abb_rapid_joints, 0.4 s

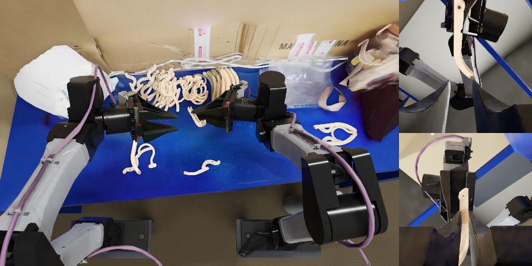R joints 10 97 40 28 -68 101, 297 -8 173, 16 97 -18, -65 -3 -76, 8. L joints -2 77 43 -16 68 -86, 257 50 221, 20 -94 -28, 72 -5 69, 27. Camera 56 -13 811, 28 0 -96, 0 -100 0
T_ROB_R: MoveAbsJ [9.7,96.8,39.7,27.7,-68.3,101.3], vmax, fine, tool0;
T_ROB_R: g_MoveTo 8.2;
T_ROB_L: MoveAbsJ [-1.8,77.1,43.5,-15.8,68.4,-86.4], vmax, fine, tool0;
T_ROB_L: g_MoveTo 27.2;

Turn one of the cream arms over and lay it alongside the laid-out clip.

T_ROB_R: MoveAbsJ [11.4,87.3,45.5,-4.2,-62.9,47.5], vmax, fine, tool0;
T_ROB_R: g_MoveTo 0.0;
T_ROB_L: MoveAbsJ [2.6,65.6,58.7,-56.0,38.6,-34.1], vmax, fine, tool0;
T_ROB_L: g_MoveTo 18.0;
